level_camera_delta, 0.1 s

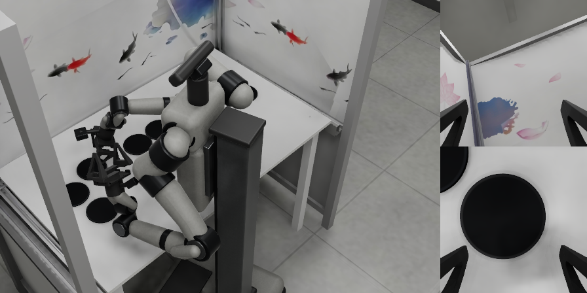R -448 1516 1421, -39 91 -14, -34 0 94, 89. L -337 1214 1147, -16 -86 48, 53 34 78, 90. Base. Camera 1573, 0 72 69, 100 0 0

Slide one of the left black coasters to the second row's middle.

R470501493502515496499 L500500500500500500499 B500500500
